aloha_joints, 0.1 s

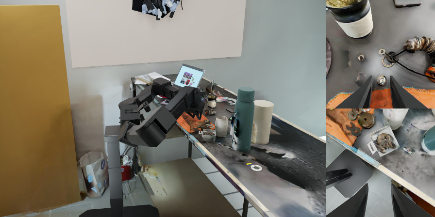R joints -152 64 115 -105 -125 2 89, 451 -277 164, 30 30 -90, 70 -71 0, 36. L joints 107 -47 -93 119 90 80 -61, 602 241 25, 69 10 -72, 14 -99 -1, 28. Torso joints 120. Base. Camera 78 -1732 756, 12 93 -34, 99 -13 0
[1.870, -0.815, -1.628, 2.073, 1.565, 1.390, -1.064, 0.28, -2.657, 1.114, 2.007, -1.827, -2.183, 0.036, 1.546, 0.36, 0.120, 0.000, 0.000, 0.000]

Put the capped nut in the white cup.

[1.852, -0.815, -1.625, 2.073, 1.563, 1.390, -1.053, 0.28, -2.657, 1.114, 2.007, -1.827, -2.183, 0.036, 1.546, 0.36, 0.120, 0.000, 0.000, 0.000]
